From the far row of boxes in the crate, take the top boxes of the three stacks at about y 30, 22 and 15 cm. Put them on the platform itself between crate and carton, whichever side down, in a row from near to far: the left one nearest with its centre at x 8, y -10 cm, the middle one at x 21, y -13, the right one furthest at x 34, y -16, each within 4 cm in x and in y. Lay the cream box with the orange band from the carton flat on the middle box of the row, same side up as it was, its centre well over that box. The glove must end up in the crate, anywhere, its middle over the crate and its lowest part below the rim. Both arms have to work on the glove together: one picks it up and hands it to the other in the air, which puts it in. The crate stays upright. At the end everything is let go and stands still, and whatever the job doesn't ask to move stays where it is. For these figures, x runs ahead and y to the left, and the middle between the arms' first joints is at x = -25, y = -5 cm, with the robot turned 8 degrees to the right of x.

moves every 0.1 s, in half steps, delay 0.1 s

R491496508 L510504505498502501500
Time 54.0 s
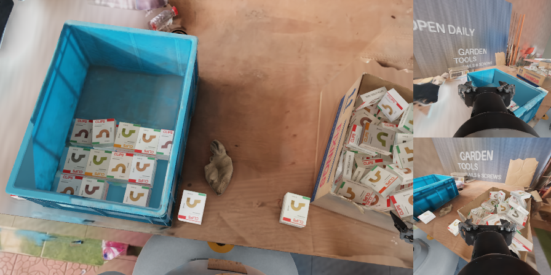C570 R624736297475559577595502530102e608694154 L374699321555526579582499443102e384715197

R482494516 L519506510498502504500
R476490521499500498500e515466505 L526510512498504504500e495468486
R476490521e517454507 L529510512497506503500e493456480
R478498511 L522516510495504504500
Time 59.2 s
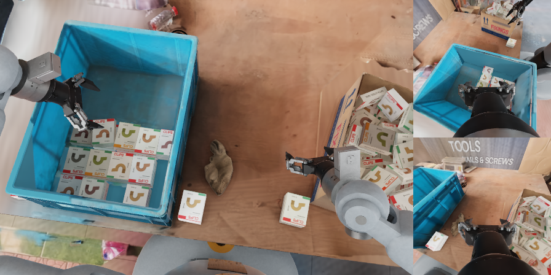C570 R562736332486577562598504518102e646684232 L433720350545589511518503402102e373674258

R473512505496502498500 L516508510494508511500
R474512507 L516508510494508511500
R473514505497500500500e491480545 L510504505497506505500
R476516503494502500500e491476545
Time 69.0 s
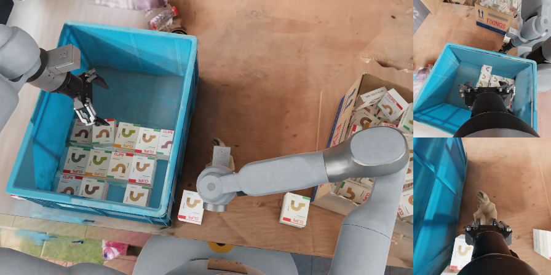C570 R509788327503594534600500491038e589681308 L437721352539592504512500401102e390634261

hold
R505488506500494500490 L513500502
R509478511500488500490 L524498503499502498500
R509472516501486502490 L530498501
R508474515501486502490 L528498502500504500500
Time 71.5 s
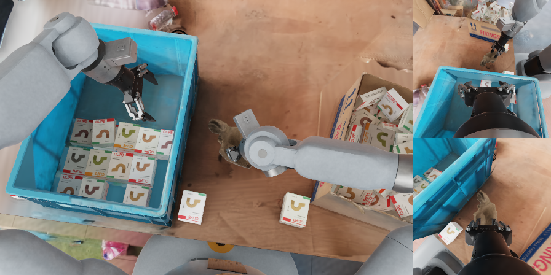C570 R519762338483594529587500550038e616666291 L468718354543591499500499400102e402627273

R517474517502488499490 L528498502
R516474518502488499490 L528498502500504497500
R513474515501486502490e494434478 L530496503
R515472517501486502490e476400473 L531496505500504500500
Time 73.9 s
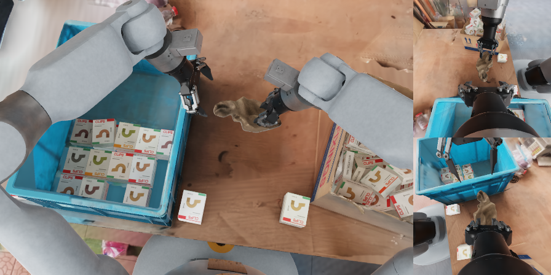C570 R531733351469594512538501592038e595618272 L502715356545589493486500401102e419625288

R509480513500490500490 L524498503
R508482512500490500490e477486499 L521496503
R506486510501492502490e476486497 L518496503500502500500
R509488508502494499490 L515498502
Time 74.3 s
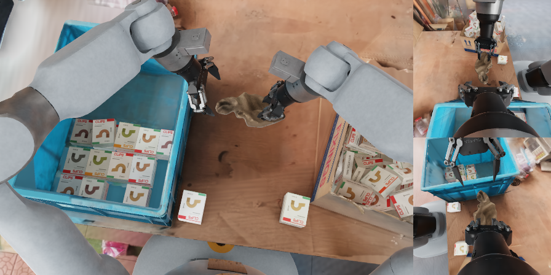C570 R533729353467594510531501595038e593616272 L507715357546589493485500401102e421625290

R507492505 L514498501
R500496503 L514498501499502498500
L515498502
L513498502
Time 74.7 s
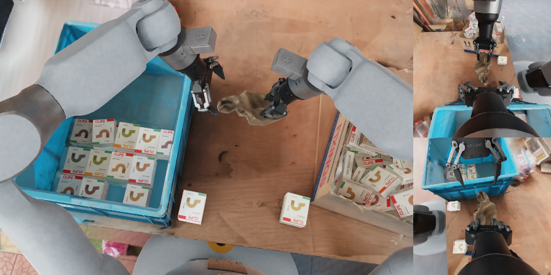C570 R533728354468594510529500596038e591615272 L509715357546588492484499401102e423625291

L511496501502502499500
L511498501
L511498501
L513498499
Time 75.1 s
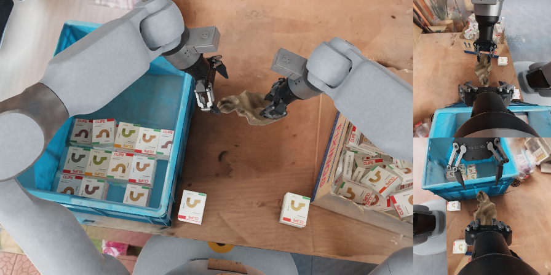C570 R533728354468594510529500596038e591615272 L511715357546588492483500401102e424625292

L513498502
L513498502500502500500
L510498502
L511498501e499508508
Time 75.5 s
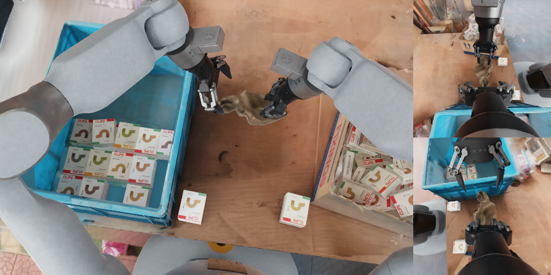C570 R533728354468594510529500596037e591615272 L513714357546588492483500402102e426626293

L511498501e499510508
L511498501
L504498502
hold
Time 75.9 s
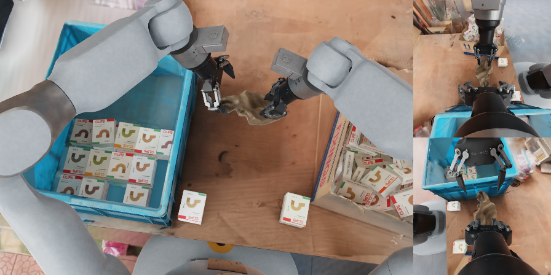C570 R533728354468594510529500596037e591615272 L515714357546588492482500402102e426626294

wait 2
L517512504
L531526505
L534534499
L527530500
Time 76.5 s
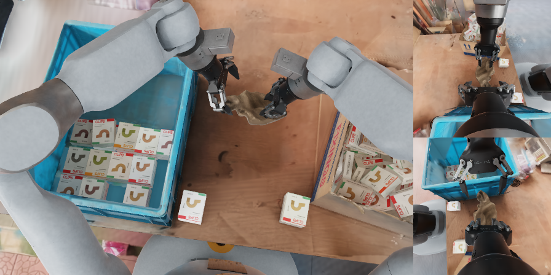C570 R533728354468594510529500596037e591615272 L519718358546588492482500402102e428627296

L521526500
L513516499
L509512498
L509512498
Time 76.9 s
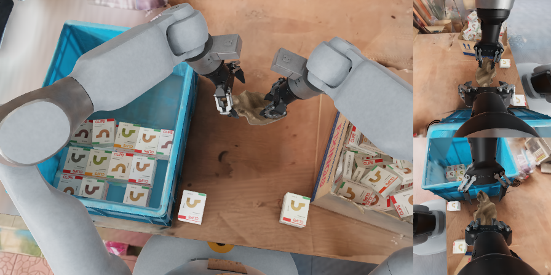C570 R533728354468594510529500596037e591615272 L522722358546588492482500402102e431629299

L509514495
L507514496
L507512496
L507512496
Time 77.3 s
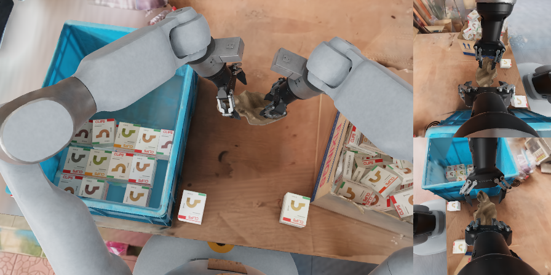C570 R533728354468594510529500596037e591615272 L524724358546588492483500402102e432630300

L507512496e498514510
L506508498e495512510
L503502497499502498460
L502500499499502498460
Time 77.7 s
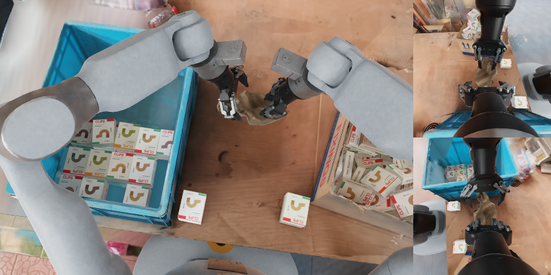C570 R533728354468594510529500596037e591615272 L525726357546588491482500402097e432632301

L500498500499500498460
L500498500500500500460
L500498500502500499460
L500498503502500499460
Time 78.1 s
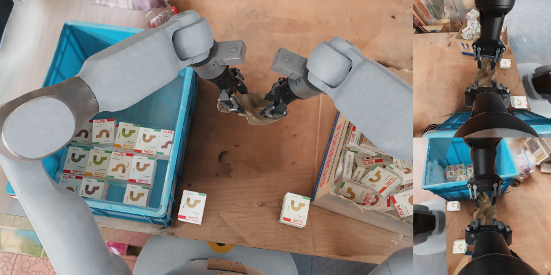C570 R534728354468594510529500596037e591615272 L525727357546588491481499402043e431632301

R497500497 L498498504500500500461
R497500497 L500498503500500500462
R499502496 L501500504502500499462
R499502496
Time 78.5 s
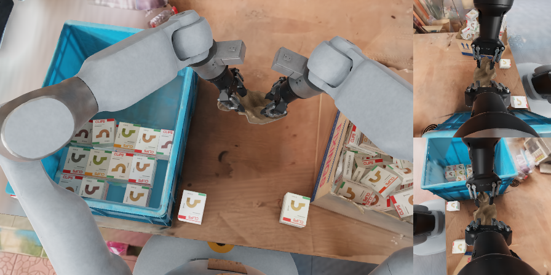C570 R534728354468594510529499596036e591615272 L525726357546588490481499402039e431632301

R497502497
R497502497
R497502497
R497502497
R497500497
R497500497500500500540
R497500497500500500540
R497502497500500500540
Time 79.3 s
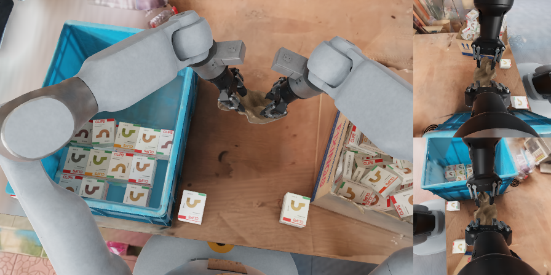C570 R533728353467594509529501596060e591615272 L525726358547588492482501402039e431632301

R504500505502500499540 L499500493
R505498506502500499528 L499500493
R504498507502500499517 L500502494
R504500505500500500505 L502502496
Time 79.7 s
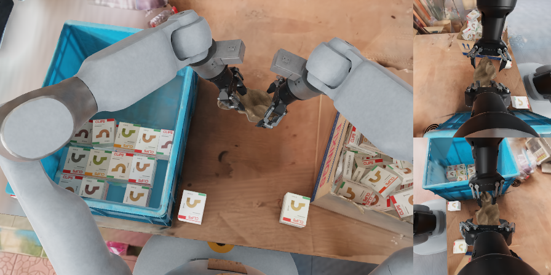C570 R533728353468594510529500596099e591615272 L525726358547588491481500402039e431632301

R501500502 L500500497
hold
hold
R510492499 L490500504500498500490
R520484498 L478500508500496500490
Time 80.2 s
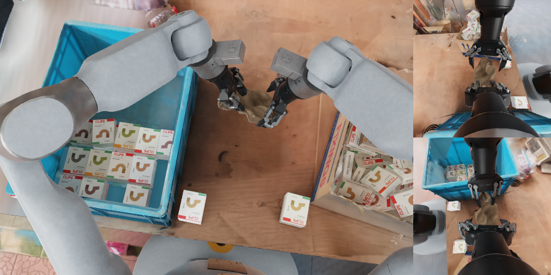C570 R534728353468594509529500596102e591615271 L525726357547588491481500402039e431632301

R523478501 L468500512501494502490
R523476501 L468502512500494503490
R521478500 L471502512498494501490
R524484500 L469502514500494500490
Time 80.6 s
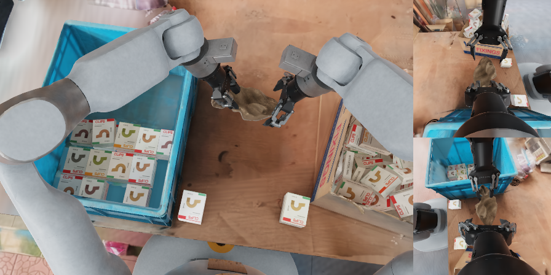C570 R538724353468594509529501596102e593614269 L520726359547588492484500401039e428632300

R526490499 L467502513500494500490
R527494498 L468502512500494500490
R527494498 L468502512501494502490
R527496498 L470502511
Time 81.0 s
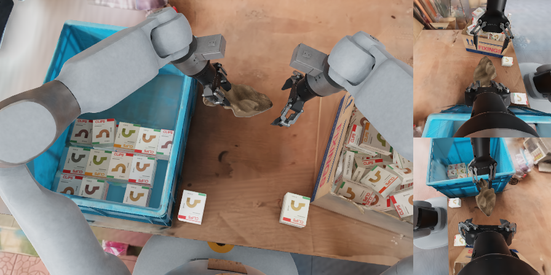C570 R544723353468594509529500596102e595614267 L514726362547588495489500401039e424633298

R527500498 L470502511500494500490
R527502498e506498489 L470502511500494500490
R526504496500502500500e506498489 L468502512498494501490
R527504495 L469500514498494501490
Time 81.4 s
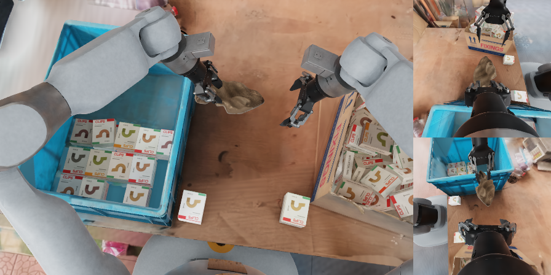C570 R548723352468594509529500596102e597614265 L509726363548588496491500400039e421633297

R527506495 L468500515500494500490
R527506495 L469500514501494502490e476510494
R527506495 L468502512501494502490
R526504496 L474500510499494498490
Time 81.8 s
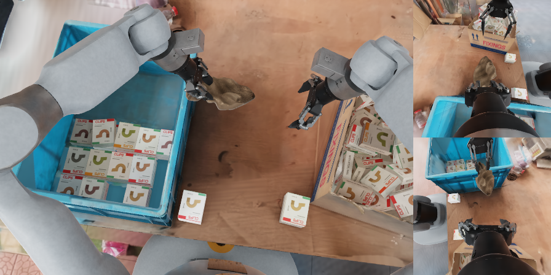C570 R554724351468594510529500596102e599615264 L503726366547588498495500400039e418634296

R526504496 L471502509
R526504496 L471502512500494500490
R526504496 L469502514500494500490
R526504496 L468502512501494502490
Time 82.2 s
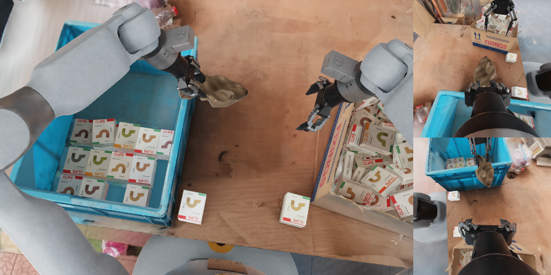C570 R559725351468594509529500596102e602616262 L498726367548588499498500400039e415635295

R529504496 L467502513501494502490
R529504496e525510489 L468500512500494500490
R527504498501502502500e523510490 L471502512
R521504497 L469502514500494500490
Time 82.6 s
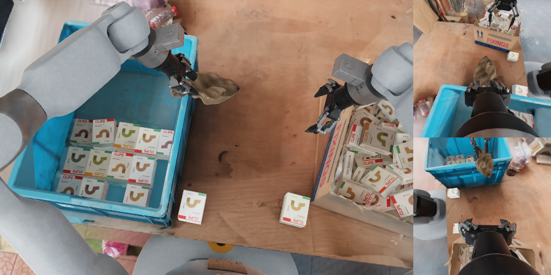C570 R565727350468594510529500596102e605617261 L493726369548588501502500400038e412636293

R526506496 L469502514500492500490
R527506495 L467502513501492502490
R527504495 L467500513501494502490
R527502498 L468500512
